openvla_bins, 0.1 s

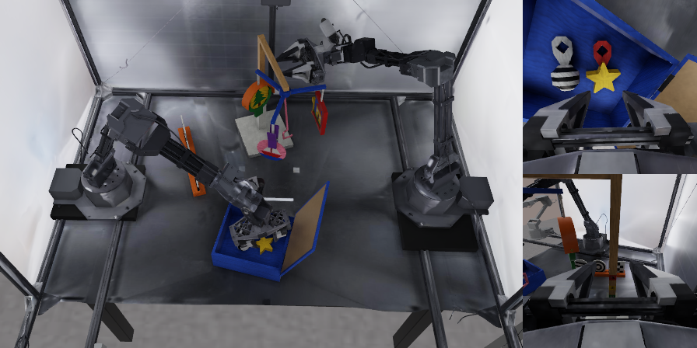R 62 -314 1367, -95 24 -19, -30 -81 51, 50. L 10 180 1262, 15 55 82, 96 -30 2, 47. Camera 1206, 0 -57 -82

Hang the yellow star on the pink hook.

128 128 128 128 128 128 226 128 129 130 128 128 128 216
